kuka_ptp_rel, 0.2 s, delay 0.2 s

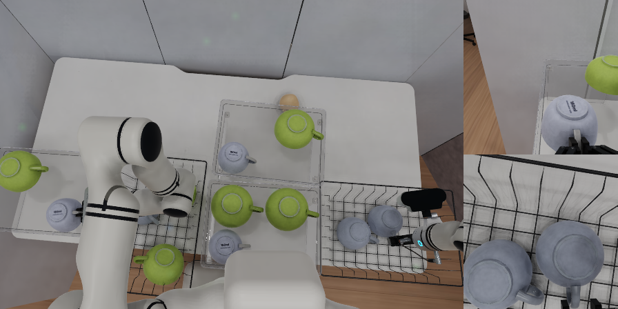R joints 54 46 -16 105 -107 20 47, 195 -386 64, 0 -4 -100, 21 -98 4, 29. L joints -95 -87 30 -105 85 -68 -194, 182 437 174, -11 81 -58, 99 13 0, 8. Camera 104 59 1032, 29 3 -96, 9 -100 0

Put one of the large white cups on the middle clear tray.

R: PTP_REL {A1 -0.43, A2 0.78, A3 0.16, A4 -0.73, A5 -0.37, A6 -0.03, A7 0.25}
R: GRIP(29.3)
L: PTP_REL {A1 0.10, A2 -0.10, A3 0.03, A4 0.15, A5 0.03, A6 0.02, A7 0.00}
L: GRIP(0.0)
